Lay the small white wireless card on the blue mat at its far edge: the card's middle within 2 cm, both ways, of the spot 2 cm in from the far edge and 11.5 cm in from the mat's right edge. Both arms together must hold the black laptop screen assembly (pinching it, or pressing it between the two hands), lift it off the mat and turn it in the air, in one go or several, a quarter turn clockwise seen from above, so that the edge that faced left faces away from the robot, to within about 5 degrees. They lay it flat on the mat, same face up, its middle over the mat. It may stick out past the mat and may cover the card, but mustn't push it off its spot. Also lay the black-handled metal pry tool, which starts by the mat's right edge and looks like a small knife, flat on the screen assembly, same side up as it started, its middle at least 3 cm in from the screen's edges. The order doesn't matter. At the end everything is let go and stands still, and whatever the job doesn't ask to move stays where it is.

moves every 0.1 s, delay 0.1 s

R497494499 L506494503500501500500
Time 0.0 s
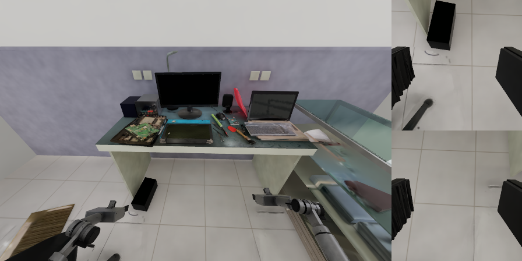C534 R597696361497582557600503502072e604630247 L389701348501579561600499499072e387629231 E500534

R494489498500499500500 L513488506500502499500
R487476498501497500500 L526473512501506499500
R481465497501496500500 L538459518501509499500e488499518
R479460497501495500500 L543454521501509499500e487499526
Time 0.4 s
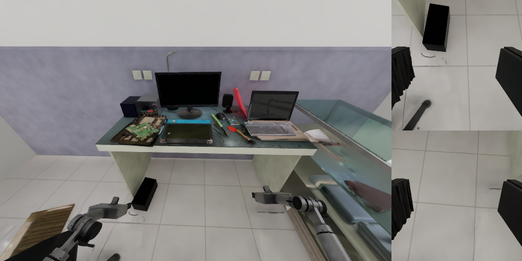C534 R594688361495582558600503505072e604630246 L397693350505580560600499493072e387629234 E500534

R479461497501495500500 L542456520501509500500
R479461497502496500500 L543455521502509499500
R479459498502496499500 L543454521502510499500
R480460498501496500500 L542455521502509499500e503497541
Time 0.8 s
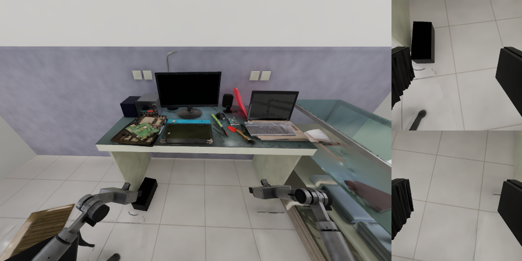C534 R585670359491581558599502513072e601630248 L414674358513579560598499479072e385629247 E500534

R479460498501496500500 L543454522501509499500e506495545
R479460499502496500500 L542454522501509499500
R479460498502496500500 L542454522502509499500
R479459498502495500500 L544454522502510499500
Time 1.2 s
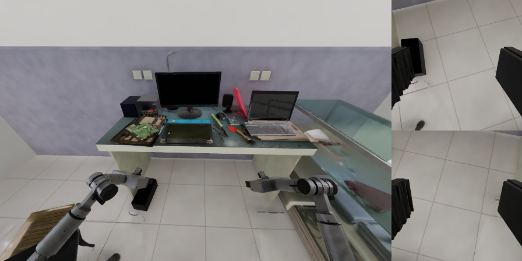C534 R576653357487580559598501520072e598630254 L432655367522579558594499466072e389627265 E500534

R479458498502495500500 L544454521501510499500
R480459499501496500500 L544454521501509499500
R479458499502496500500e492491534 L545453522502509499500
R479459499502496500500e492490534 L544454522502509499500
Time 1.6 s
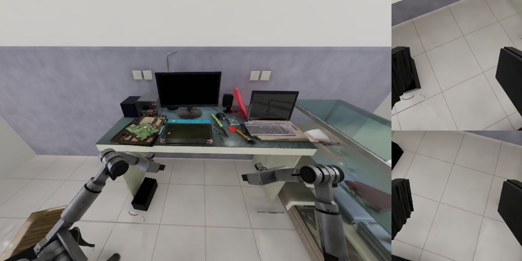C534 R566636356483579558596501527072e593627266 L450637375530578555588499453072e397620285 E500534

R479458499502496500500 L545454521501509499500
R482465500502497501500 L537462518501508499500
R485471500501497500500 L531469514501506499500
R491482500 L520479509501504500500
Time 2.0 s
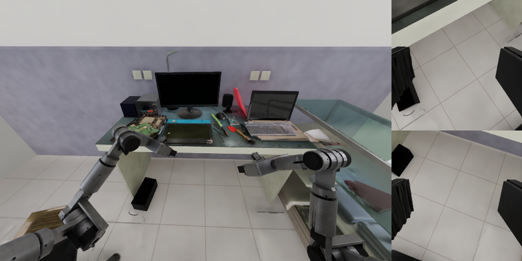C534 R558620355479578558594500533072e589623279 L465620383537577552582500442072e407609300 E500534

R494488501501499501500 L513486506
R498495500e504498506 L507494503
R499499501e505499504 L504498501
hold
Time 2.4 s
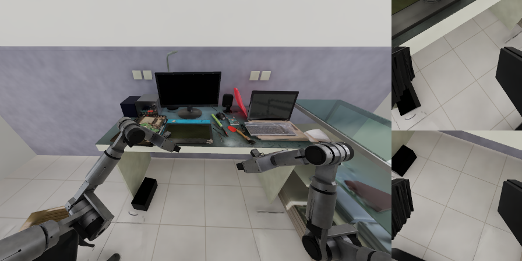C534 R557616355478578559594500535072e588620283 L470616385538577552580501440072e410605303 E500534

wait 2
B505499500
B510499501
B514498502
B518497503
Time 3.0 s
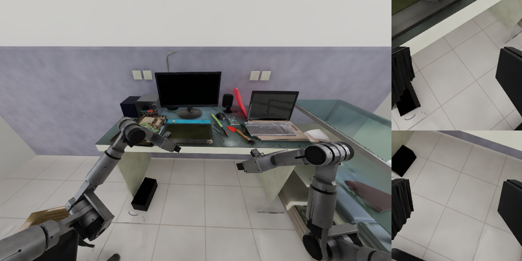C534 R556616355478578559594500535072e588620284 L470616386538577552580501440072e410605304 E500534

B519497503
B519497503
B519497504
B519497504
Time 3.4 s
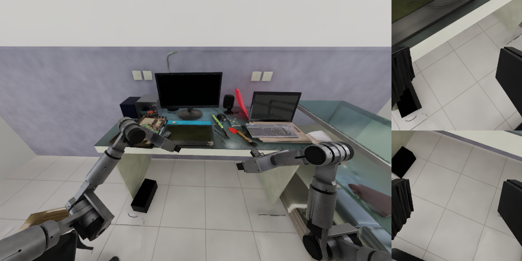C535 R559618353478578559594500534072e590623282 L473619384538577551580501439072e412608303 E500534

B519497504
B519497504
B519497503
B519497503
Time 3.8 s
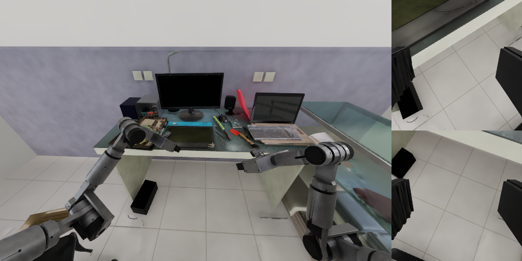C535 R559618355477578559593500536072e592622284 L472618385537577552580501441072e413607302 E500534

B519497503
B519497504
B519496504
B519496504
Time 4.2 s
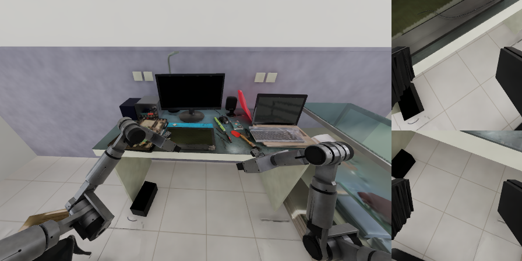C535 R560619355477578559593500536072e593623284 L473619384537577552581501441072e414608301 E500534

B519496504
B519497503
B519497503
B519497503
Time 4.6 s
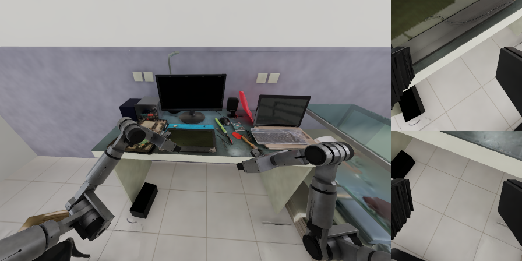C534 R559616351478578559594500534072e590620279 L473616382538577551579501439072e412605300 E500534

B518497504
B518497504
B518497504
B519497503
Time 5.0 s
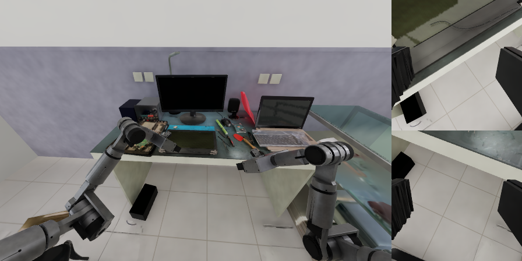C534 R557619354478578559594500535072e588624283 L470619385538577552580501440072e410608303 E500534

B519497503
B519496503
B519496504
B519496504
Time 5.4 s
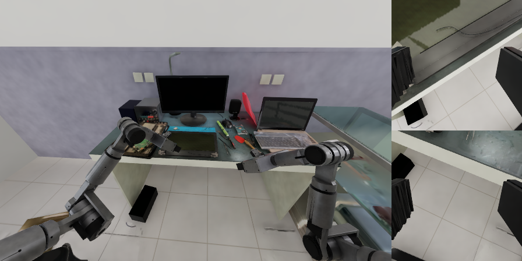C535 R558618352478578559594500534072e589622281 L471618383538577552580501440072e411607301 E500534

B519497504
B519497503
B519497503
B519497503
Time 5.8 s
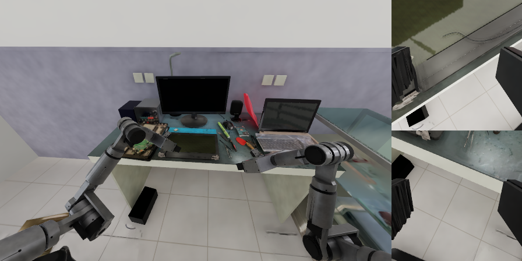C534 R556618355478578559594500535072e587623284 L469618386538577552580501440072e409607304 E500534

B519497504
B519497504
B519497504
B519496504
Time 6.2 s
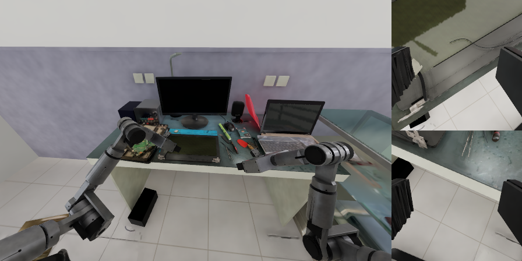C534 R557618356478578559594500535072e589623285 L470618386537577552580501440072e411607304 E500534

B519496503
B519496503
B519497503
B519497504
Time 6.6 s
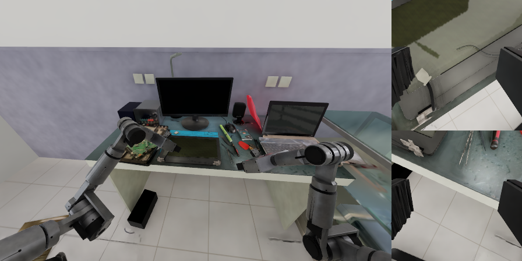C533 R559619356479578559594500534072e590623284 L472619387538577551579501439072e412608306 E500534

B519497504
B519497504
B519497504
B519497503
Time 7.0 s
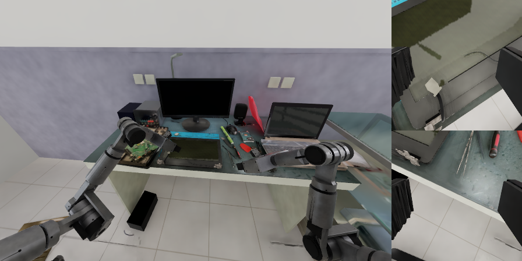C534 R560617360477578559593500536072e593622289 L474617389537577552580501441072e415606307 E500534

B519497503
B519496504
B519496504
B519496504
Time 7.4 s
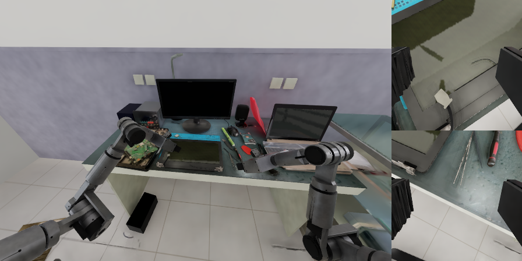C534 R563617354478578559594500535072e595622283 L476617385538577552580501440072e416606303 E500534

B519497504
B518497503
B518497503
B518497503
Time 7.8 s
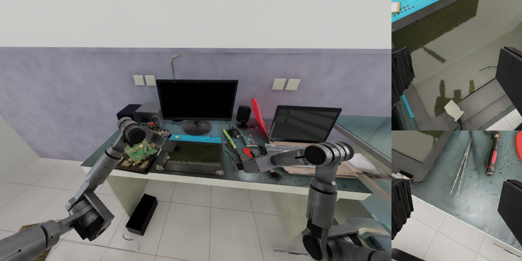C534 R557618356478578559594500535072e589623285 L471618386538577552580501440072e411607304 E500534

B519497504
B519497504
B519497504
B519496504
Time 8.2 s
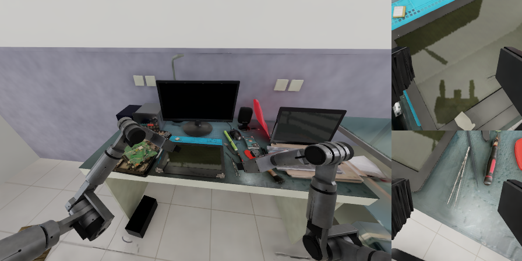C534 R557616355478578559594500534072e588621283 L471617386538577551579501439072e410606305 E500534

B519496503
B519496503
B519497503
B519497503
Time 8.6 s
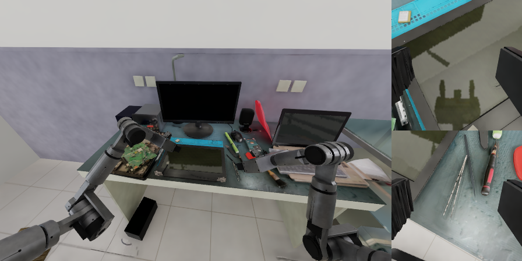C534 R557623355478578559594500534072e588628284 L471624386538577551579501439072e410613304 E500534

B519497504
B519497504
B519497504
B519497504
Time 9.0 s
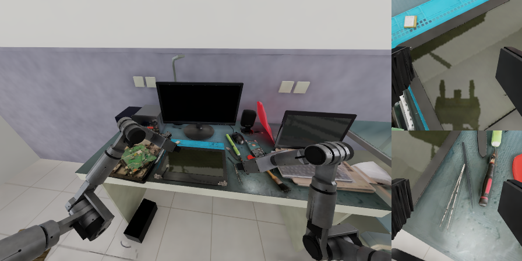C535 R555620352479578559594500533072e586624280 L469620384538577551579501439072e408609303 E500534

B519496504
B519496503
B519496503
B519497503
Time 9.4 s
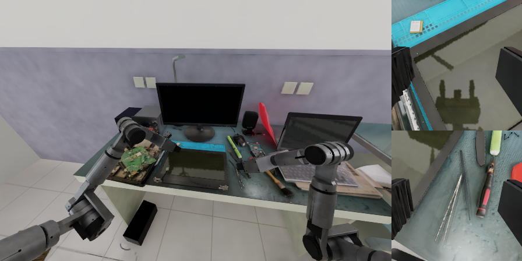C535 R554616352478578559594500534072e585621281 L468617383538577551579501439072e407606302 E500534

B519497504
B519497504
B518497504
B518497503
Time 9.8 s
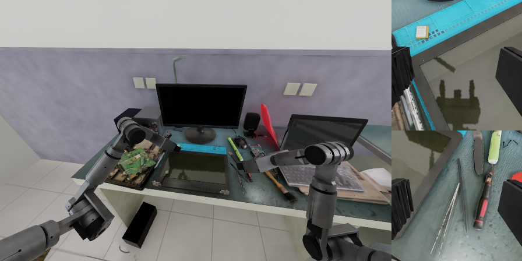C534 R555614351478578559594500535072e587619280 L468614382538577552580501440072e409603299 E500534

B518497503
B519496503
B519496504
B519496504
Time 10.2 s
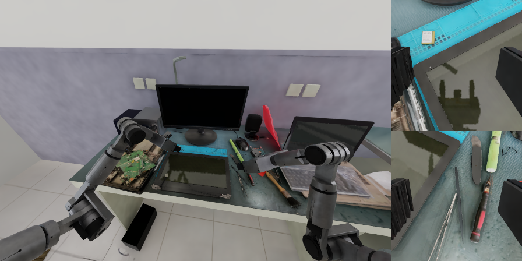C534 R557617353478578559594500535072e589622282 L471617384538577552580501440072e410606302 E500534

B519497504
B519497504
B519497503
B519497503
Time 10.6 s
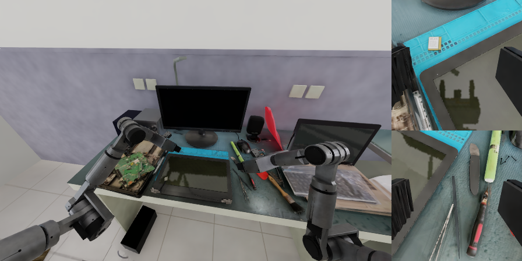C534 R557617354479578559594500534072e588622282 L471617385538577551579501439072e410606304 E500534

B519497503
B519497504
B519497504
B519497504
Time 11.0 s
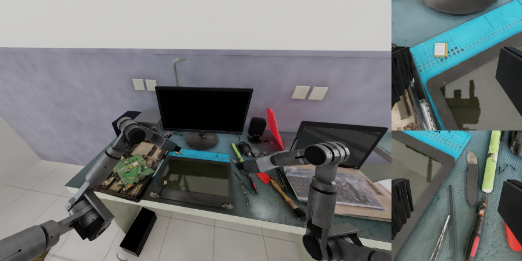C534 R559618354478578559594500535072e591622283 L473618385538577552580501440072e413607303 E500534

B519497503
B519497503
B519497503
B519497504
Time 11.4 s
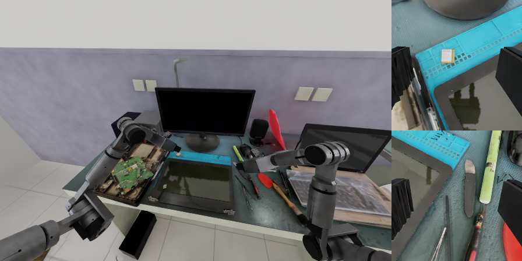C534 R556617353479578559594500534072e587622281 L470617385538577551579501439072e409606303 E500534

B519497504
B514497503
B509498502
hold
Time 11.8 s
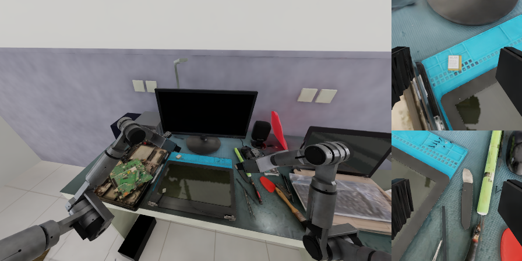C535 R557619354478578559594500535072e588624283 L470619385538577552580501440072e410608303 E500534

hold
hold
hold
L502506504500501499493
L505512507501501498493
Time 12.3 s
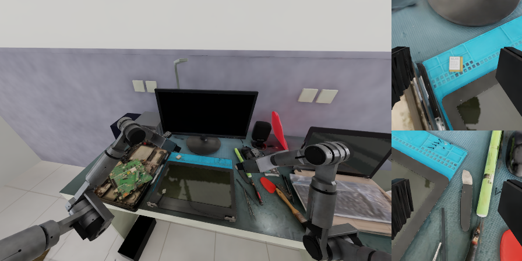C535 R557619354478578559594500535072e588624283 L471620385538577552580501439070e410609302 E500534

L509528512503500497475
L513543517504500497476
L508542511503501498493
L504534506502501498500
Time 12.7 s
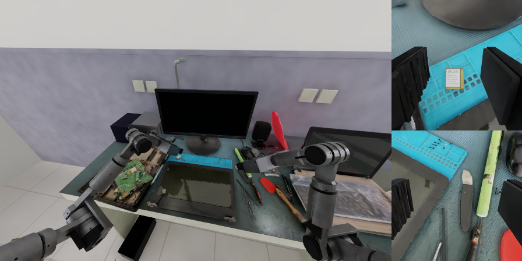C535 R557619354478578559594500535072e588624283 L475632391543572555579500439045e409613298 E500534

L501523503
L500514500501500499500
L500507499
L500502499e495500501
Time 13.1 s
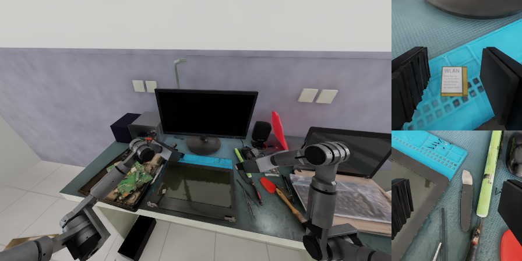C535 R557619354478578559594500535072e588624283 L476640392545570556579500438044e408616294 E500534

Le495498503
hold
hold
hold
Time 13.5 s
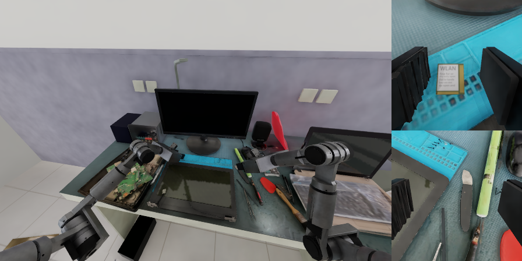C535 R557619354478578559594500535072e588624283 L477641392545570556578500438044e407616294 E500534

hold
L499501500
L497501501
L497501501
L498501501
L498501501500499500500
L497501501
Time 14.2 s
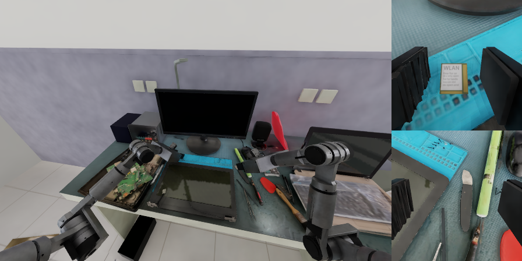C535 R557619354478578559594500535072e588624283 L476641392545570556579500438044e407617294 E500534

L498501500
L499502500
L500503500
hold
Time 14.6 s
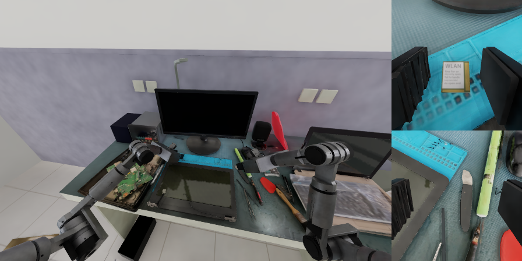C535 R557619354478578559594500535072e588624283 L476641392544569557579500438044e406617294 E500534

L500502500
L500503500e495499502
L500502500e495498502
L499502500
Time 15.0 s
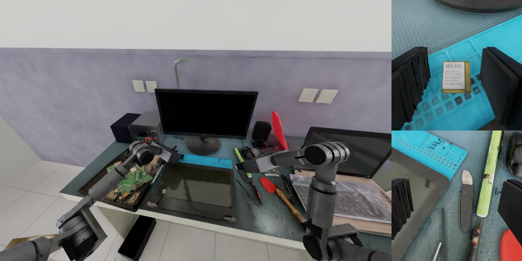C535 R557619354478578559594500535072e588624283 L475642392544569557579500438044e406617294 E500534

L500503500
L499502500
L500502500
L500503500
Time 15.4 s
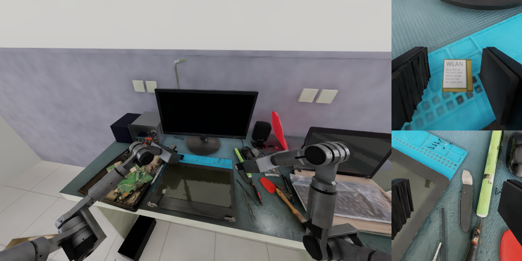C535 R557619354478578559594500535072e588624283 L475643393544569557579500439044e405617294 E500534

hold
L500502500
L500500500
hold
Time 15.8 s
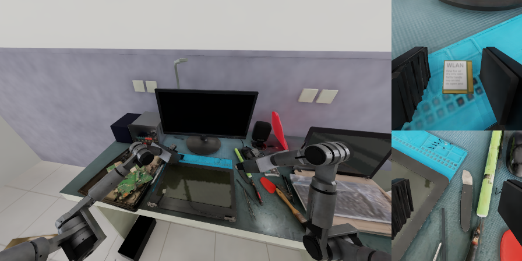C535 R557619354478578559594500535072e588624283 L475643393545569557579500439044e405617294 E500534

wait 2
L500501500500500500460
L500500500500500500460
L500500500500500500477
L500500500500500500477
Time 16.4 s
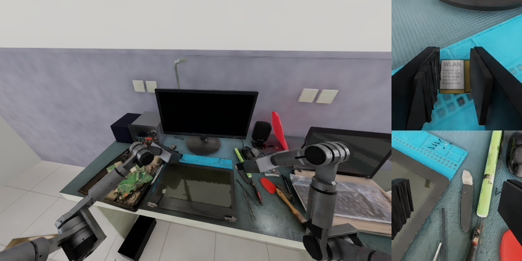C535 R557619354478578559594500535072e588624283 L475643393544569557579500439024e405617294 E500534

L500500500500500500477
L504493500500498500490
L507487499500496500490
L527482498501491500490
L545481496500487500490
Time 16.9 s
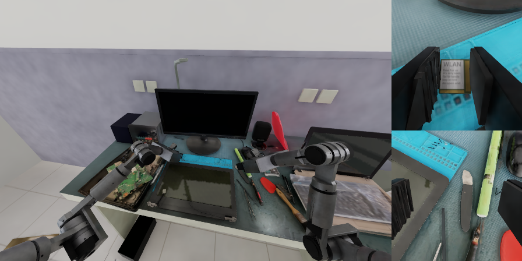C535 R557619354478578559594500535072e588624283 L477641393540570559583500444024e409616295 E500534

L558487493500487500490
L560494493501487500490e547477504
L559497493501487500490e546471505
L559500493501486501490
